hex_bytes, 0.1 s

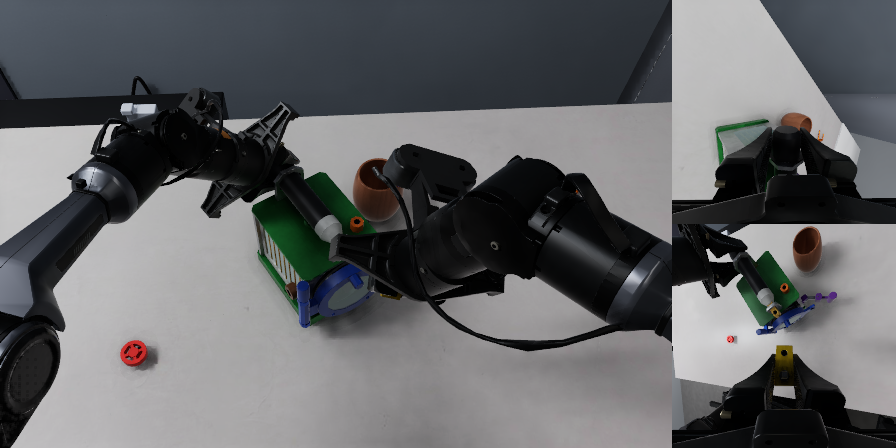R 52 506 297, -32 90 30, 94 35 -3, 20. L -75 570 502, 43 75 51, 63 -65 42, 35. Camera 719, 0 81 59, 100 0 0

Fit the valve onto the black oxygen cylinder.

7FF812833817860762FFF800800800800800800FFF
